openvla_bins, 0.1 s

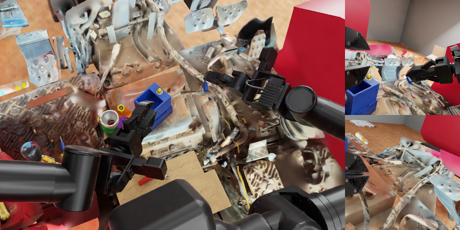R 118 -126 1099, -65 -25 72, 63 36 69, 5. L -63 -17 922, 38 -67 63, 15 72 68, 28. Camera 1167, 0 -44 -90

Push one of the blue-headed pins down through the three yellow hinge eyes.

122 132 120 125 123 135 0 136 131 128 134 129 127 70
